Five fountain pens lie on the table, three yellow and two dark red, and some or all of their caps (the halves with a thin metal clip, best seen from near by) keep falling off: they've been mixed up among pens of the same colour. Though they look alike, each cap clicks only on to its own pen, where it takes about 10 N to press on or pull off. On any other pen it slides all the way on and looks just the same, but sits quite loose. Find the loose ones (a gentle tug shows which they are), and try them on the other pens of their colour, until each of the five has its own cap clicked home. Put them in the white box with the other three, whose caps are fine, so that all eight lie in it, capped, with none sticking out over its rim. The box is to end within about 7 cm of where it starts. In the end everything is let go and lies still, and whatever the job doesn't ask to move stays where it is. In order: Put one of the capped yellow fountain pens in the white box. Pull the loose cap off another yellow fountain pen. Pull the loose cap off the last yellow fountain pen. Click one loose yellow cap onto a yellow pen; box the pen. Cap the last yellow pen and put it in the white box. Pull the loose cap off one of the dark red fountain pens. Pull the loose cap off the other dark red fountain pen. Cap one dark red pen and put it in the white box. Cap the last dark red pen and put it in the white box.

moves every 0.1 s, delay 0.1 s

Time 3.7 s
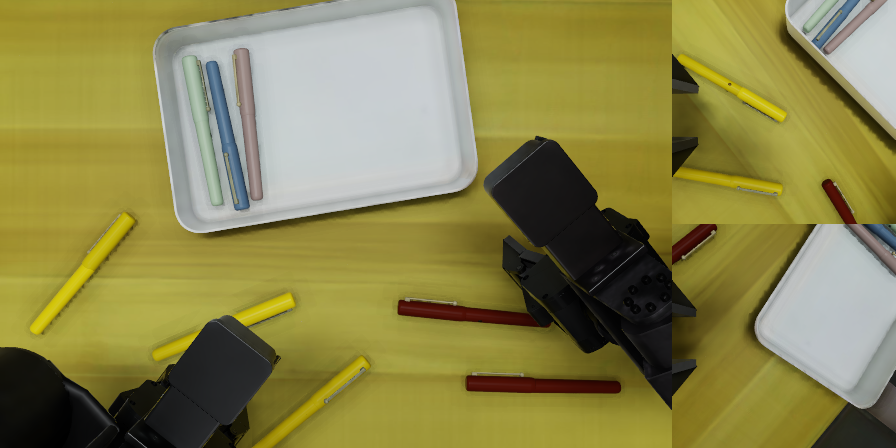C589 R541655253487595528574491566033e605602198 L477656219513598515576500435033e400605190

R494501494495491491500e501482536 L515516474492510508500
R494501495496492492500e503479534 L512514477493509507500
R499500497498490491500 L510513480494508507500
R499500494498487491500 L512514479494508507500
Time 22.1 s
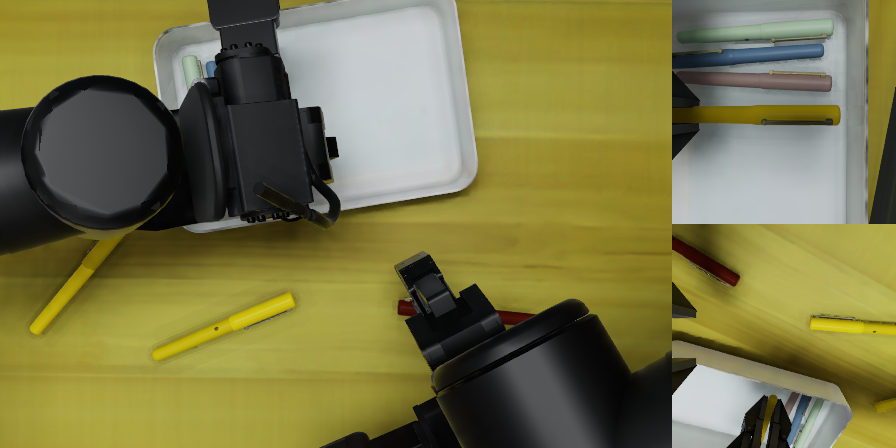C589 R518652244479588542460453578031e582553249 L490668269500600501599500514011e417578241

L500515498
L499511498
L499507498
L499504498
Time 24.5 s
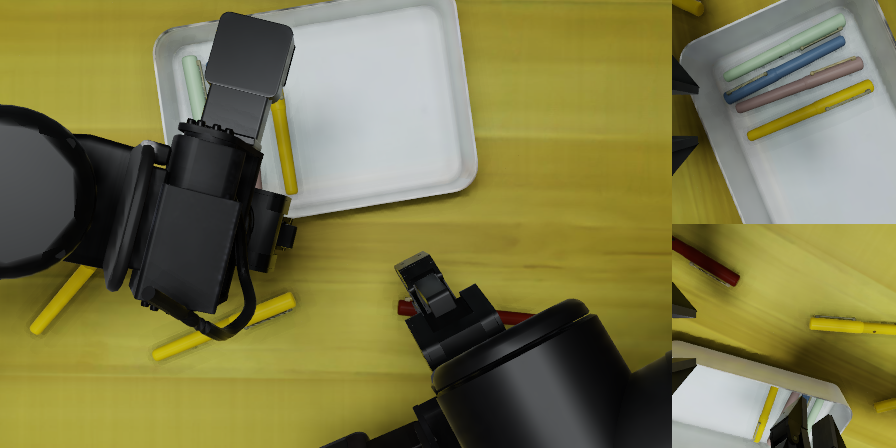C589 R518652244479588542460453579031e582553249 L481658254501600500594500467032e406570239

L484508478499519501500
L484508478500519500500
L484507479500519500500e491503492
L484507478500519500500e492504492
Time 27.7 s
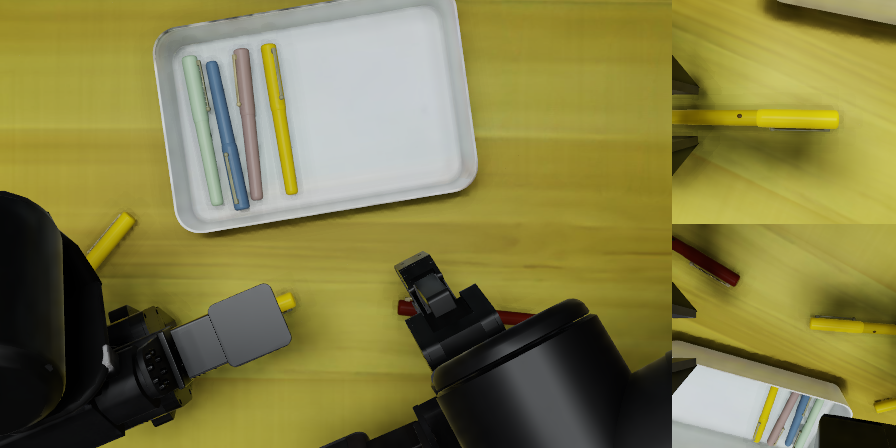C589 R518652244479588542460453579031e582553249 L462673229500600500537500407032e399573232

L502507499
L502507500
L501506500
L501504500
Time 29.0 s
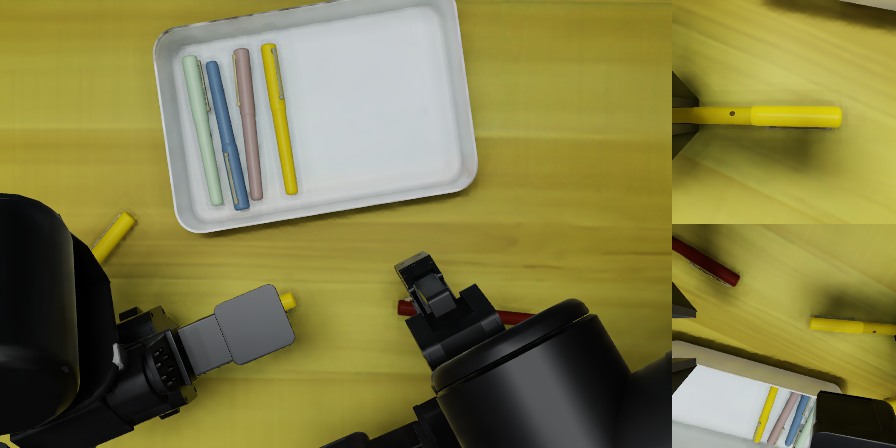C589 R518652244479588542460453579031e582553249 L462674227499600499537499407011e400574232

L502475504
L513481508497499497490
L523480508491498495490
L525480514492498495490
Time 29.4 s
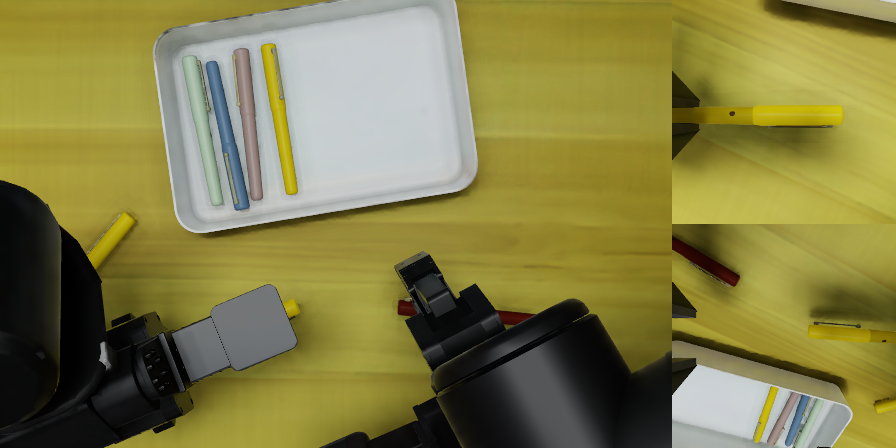C589 R518652244479588542460453579031e582553249 L467665228502600491538491408011e401570235

L527487515491497495490
L532492514488497493490
L526494513491498495490e516506510
L522496512493498496490e515507508
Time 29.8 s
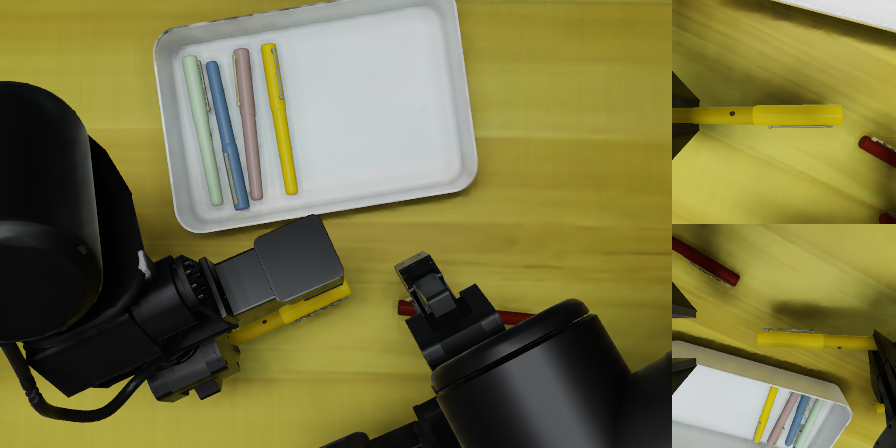C589 R518652244479588542460453579031e582553249 L478661232509597477539475411011e408569240

L524497507491497495490
L522497509492498495490
L517498507494498496490
L510499505497499498490
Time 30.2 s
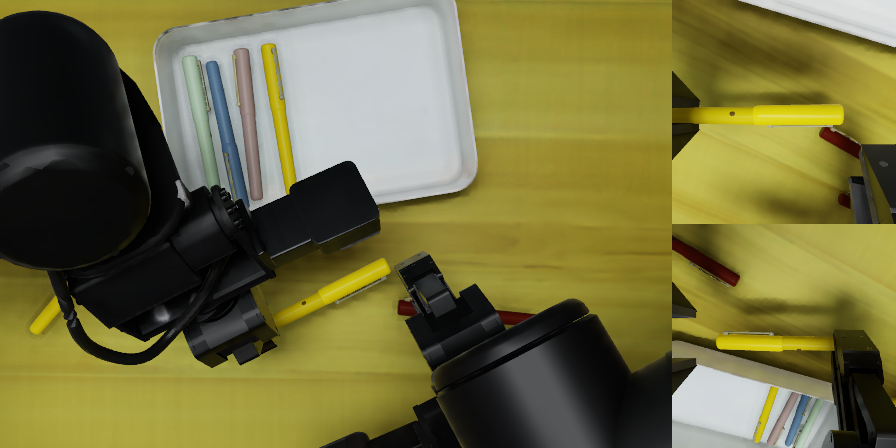C589 R518652244479588542460453579031e582553249 L485660234516593466540463416011e413571242

L509499503497499498490
L510498503497499498490
L509498504497499498490
L508498503
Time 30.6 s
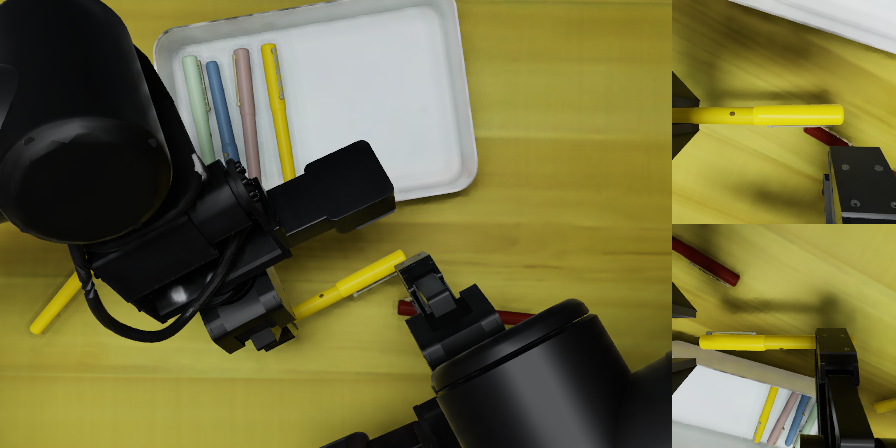C589 R518652244479588542460453579031e582553249 L489660235519590461540457419011e416571244

L507499503498500499490
L508499502497500498490
L507499503498499498490e506495505
L505499502e504494504
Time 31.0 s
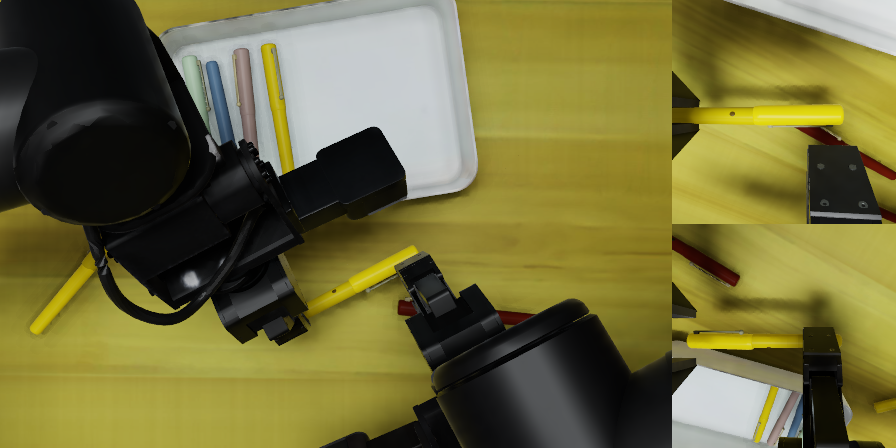C589 R518652244479588542460453579031e582553249 L492660236520589459540454421011e418572245

L502499502
L502499501
hold
hold
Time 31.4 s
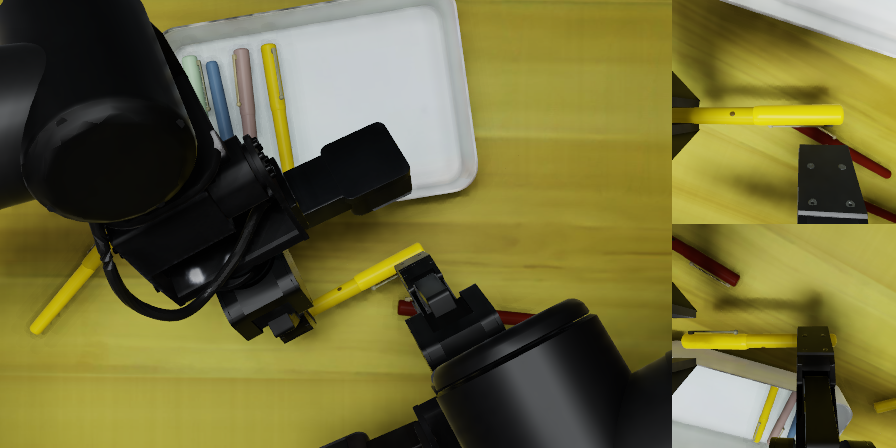C589 R518652244479588542460453579031e582553249 L492660236521589459540454421011e419570245

hold
R496505502499500501500
R493509504
R494510505
R496509503
R497508502
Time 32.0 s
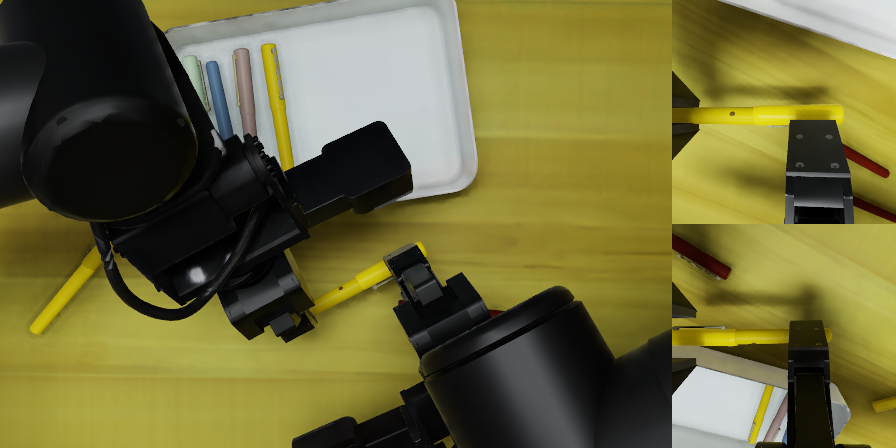C589 R515655246478588542460453579031e580554249 L493660236521589459540454421011e419570245

R498507501
R499506501
R499506502
R499506502
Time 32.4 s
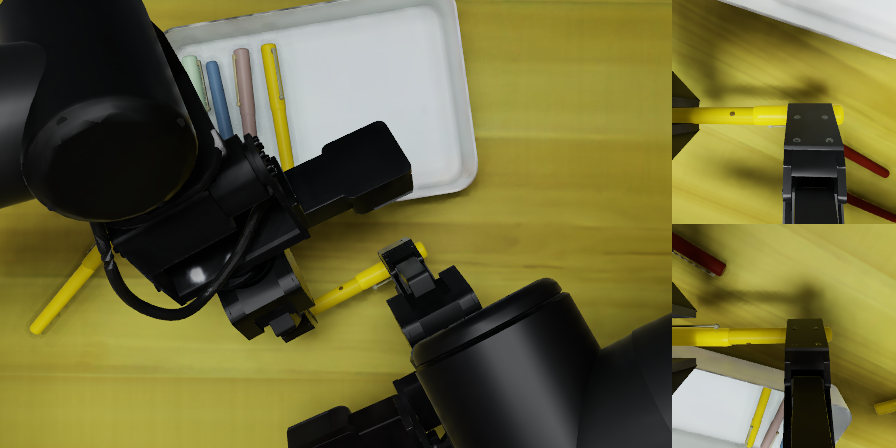C589 R515657247478588542461453579031e579556249 L493660236521589459540454421011e419570245

R499504500e503507498
R500502499e504507498
R500501499500500500469
R500500499500500500469
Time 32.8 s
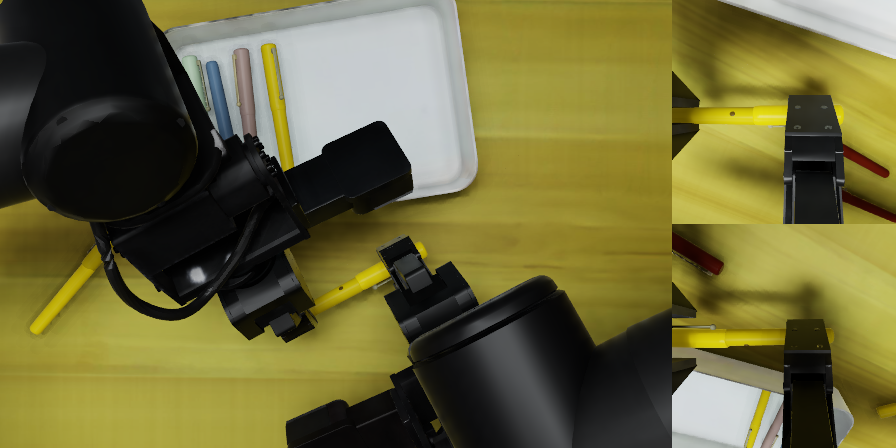C589 R515658248478588542460453579020e579557249 L493660236521589459540454421011e419570245

R500500499500500500480
R499499500500500500483
R499499500500500500483
R500499500500500500483
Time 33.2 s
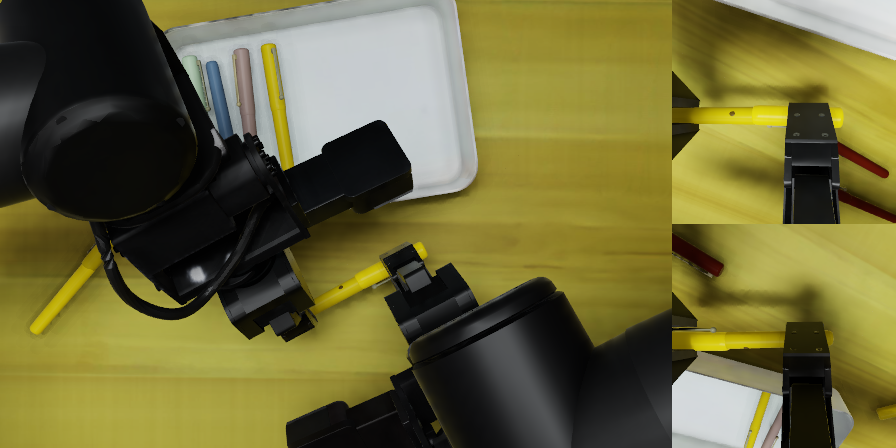C589 R515659247479588542460453579017e579557249 L493659236521589459540454421011e419570245

R500500501 L499500499
R501500501
L498500499e500495501
R501500502 L498500499e499495501
L497500499
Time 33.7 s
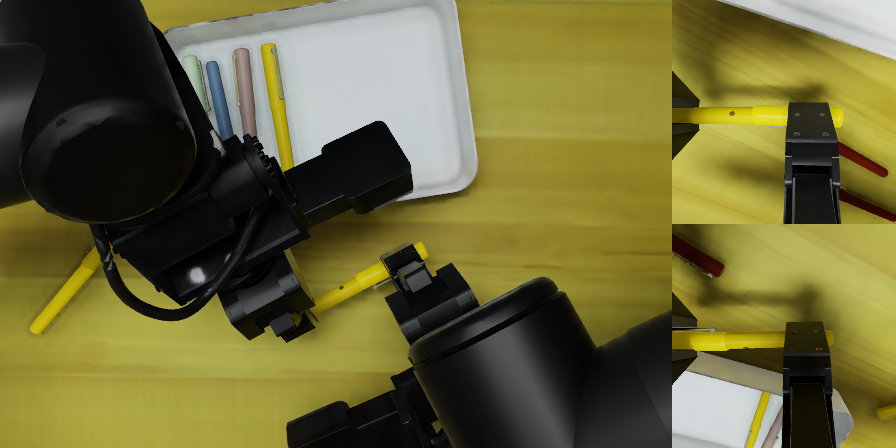C589 R515658247478588541460453579017e580557249 L492659236521589459540454421011e419569246

R502500501
hold
hold
hold
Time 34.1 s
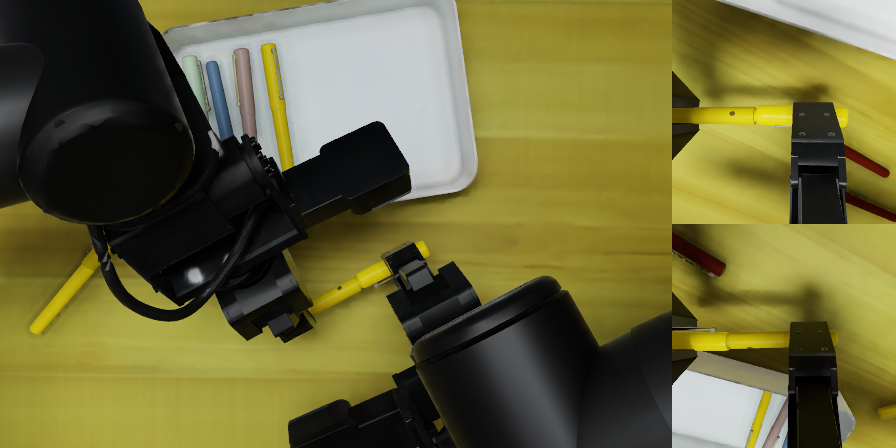C589 R515658248479588542460453579017e581556249 L492659236521589459540454421011e418569245

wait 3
R505500503 L495500497
R510500506 L490500494
R516500509 L486500493
R518500509 L485500492
R518502507497502498490 L482501494502500502490
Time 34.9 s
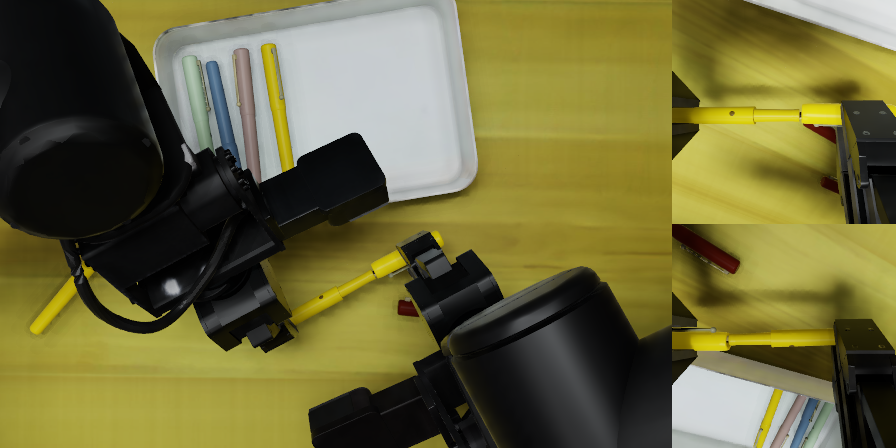C589 R520658251478588542460452579017e584553248 L487659233521588458540453421012e413568243

R516503503493504496490 L480503498505500503490
R515503504491505495490 L477504501509500505490
R516503504489507494490 L475504504512500506490
R516504503487508494490 L473504504513500507490
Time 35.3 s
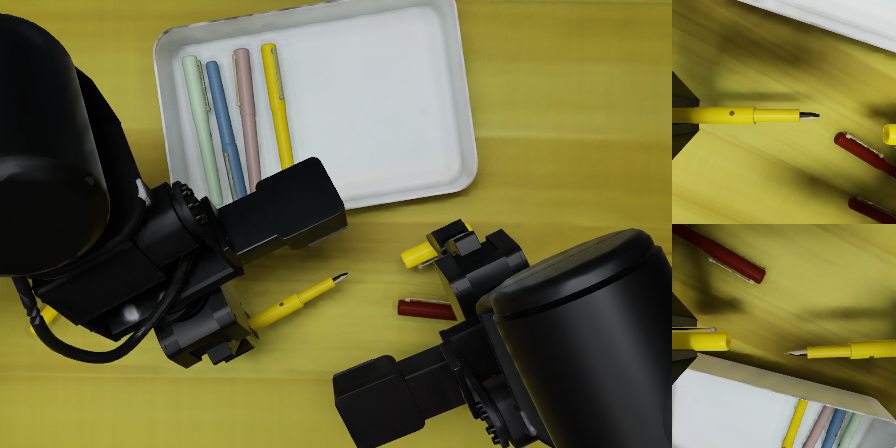C589 R527660251487594530463467587017e587548247 L477661233515594469542466416011e406567240

R514504503485509494490 L470505506515500508490
R515504504485509494490 L469506506516500508490e480503482
R514504505486509494490e503498499 L469507505515500508490e481506481
R513511503487507495490e501506500 L476514503511499506490
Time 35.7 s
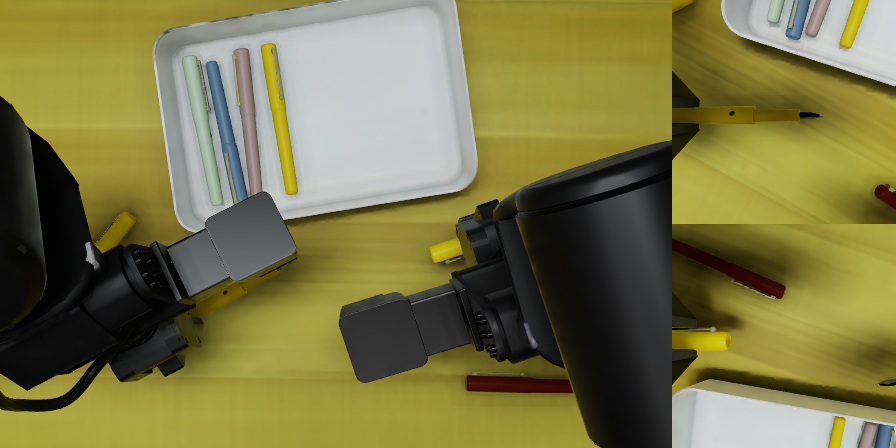C589 R533662251497600509473490596017e587546247 L464664237503600492545491411011e400568235

R509518502490506497490 L483519502509500504490
R506523500494504498490 L491523500505500503490
R503526498 L497523498
R501521496 L500518500
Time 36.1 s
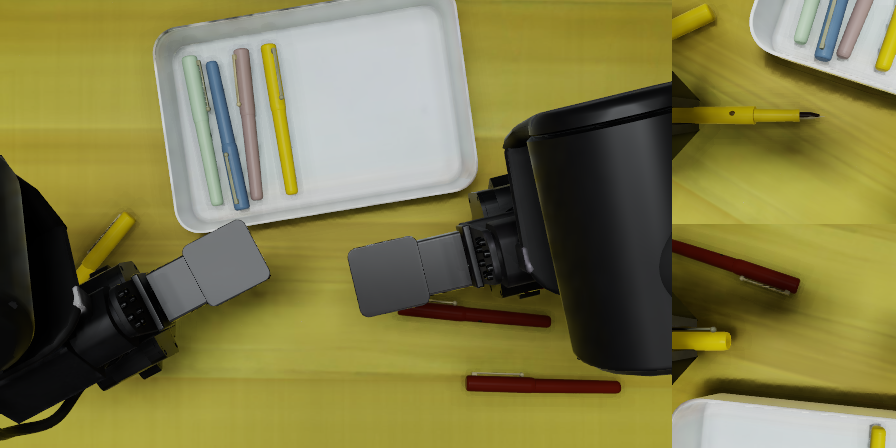C589 R535669253500600501478499597017e586549247 L460672237500600500545500411011e397571231

R501515496 L500513500
R500508498 L501507501
R500505498 L501504501
R499503498500500500515 L501502501500500500522
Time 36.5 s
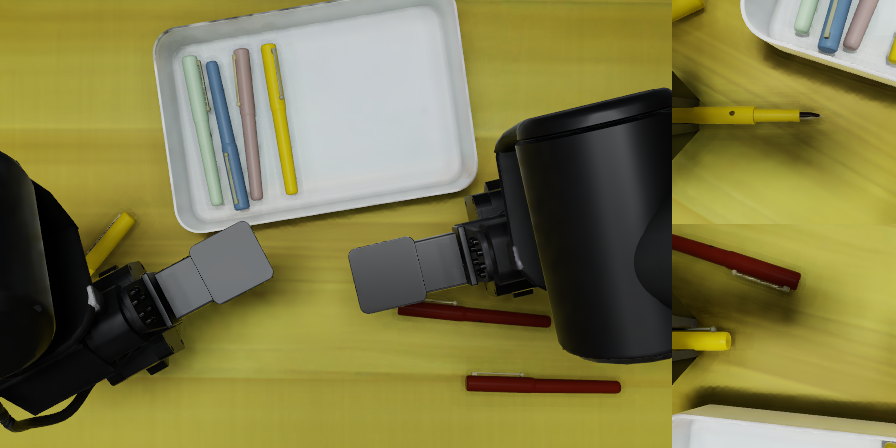C589 R535673253500600500478500598017e585552247 L460675237499600500545500411011e398573231

R500502498500500500515 L500501501500500500522
R500501497499500500513 L500500502500500500518
R500500497 L500499502501500500505
R498486497501499500500 L500486501
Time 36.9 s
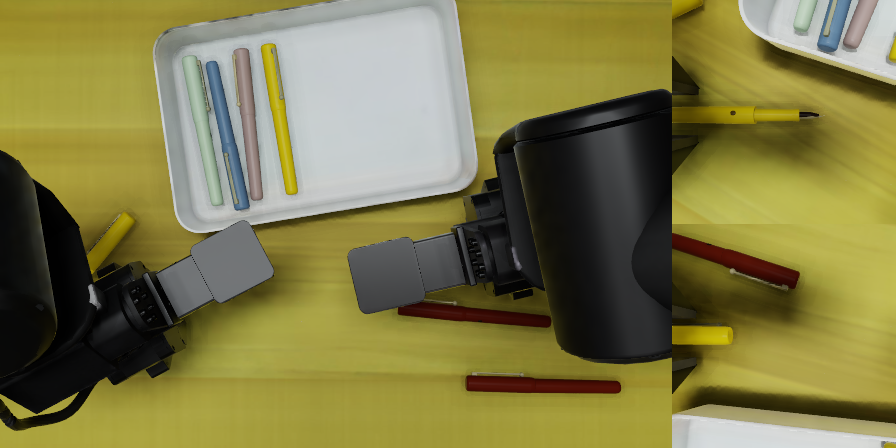C589 R535673253500600500478500598030e586552247 L460675237499600500545500411031e398572231

R496471496503498501500 L501474501
R486468495510495503500 L488470504501494499500
R480473492515492505500e506500498 L475472504501489499500
R478479486514491506500e504509498 L465485503501486500500
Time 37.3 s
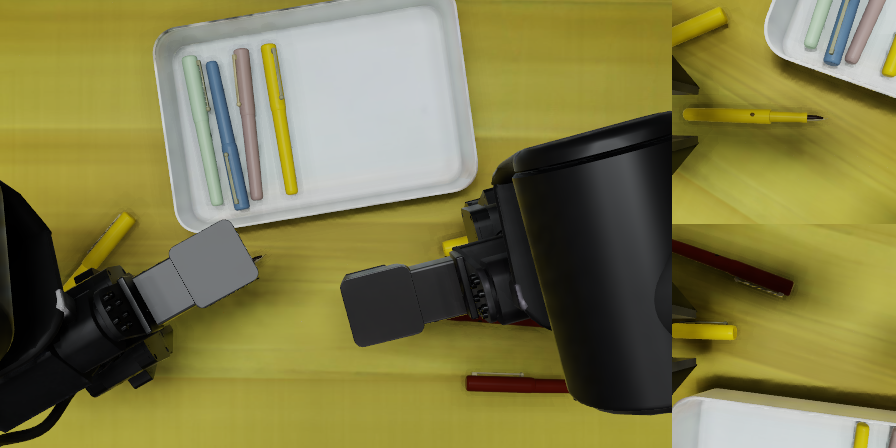C589 R532664252498599511473488596031e587549247 L457666236500600499550499413031e394569228

R479483486513492506500 L465496502501485500500e475495466
R486490489508495504500 L476501500500489500500e484500476
R488491490506495503500 L480503499500491500500
R489491492507495503500 L480504501500491500500
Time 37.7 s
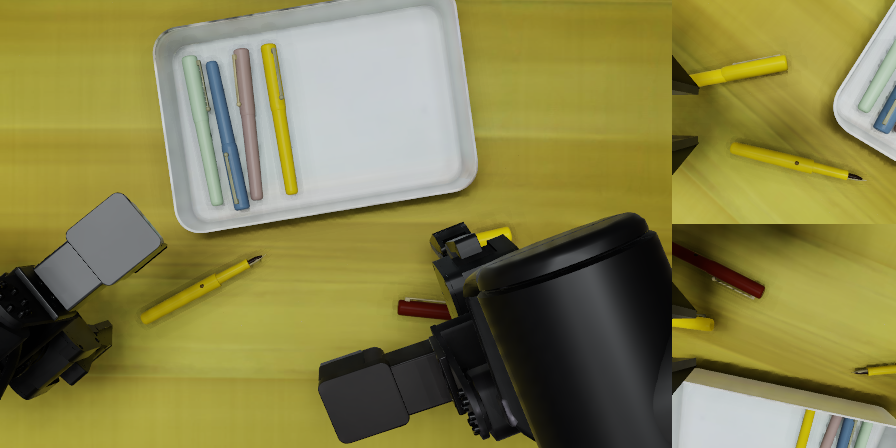C589 R525657248489595529465469588031e587552247 L444665237500600500565500424031e384565217

R488491490507495504500 L479504500500491500500
R491493492505496503500 L483503500500493500500
R494497494502498502500 L490501500500496500500
R495497496502498501500 L492503501500497500500
